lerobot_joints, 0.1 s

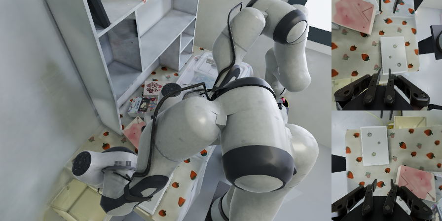R joints 38 22 13 -120 -6 150 -31, 383 189 115, 8 15 -99, 99 -8 7, 48. L joints 1 5 18 -140 -13 132 124, 411 415 113, -17 -21 -96, -98 10 15, 26. Camera 153 578 989, 28 -53 -80, -89 -46 0
{"right_j1.pos": 38.1, "right_j2.pos": 22.0, "right_j3.pos": 13.0, "right_j4.pos": -120.2, "right_j5.pos": -6.1, "right_j6.pos": 150.0, "right_j7.pos": -30.7, "right_grip.pos": 55, "left_j1.pos": 1.0, "left_j2.pos": 5.4, "left_j3.pos": 18.2, "left_j4.pos": -139.9, "left_j5.pos": -12.9, "left_j6.pos": 131.6, "left_j7.pos": 123.7, "left_grip.pos": 29}

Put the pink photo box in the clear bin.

{"right_j1.pos": 39.5, "right_j2.pos": 19.7, "right_j3.pos": 6.4, "right_j4.pos": -124.7, "right_j5.pos": -11.7, "right_j6.pos": 156.1, "right_j7.pos": -24.5, "right_grip.pos": 28, "left_j1.pos": -1.2, "left_j2.pos": 11.7, "left_j3.pos": 12.9, "left_j4.pos": -134.5, "left_j5.pos": -23.6, "left_j6.pos": 135.1, "left_j7.pos": 131.2, "left_grip.pos": 63}
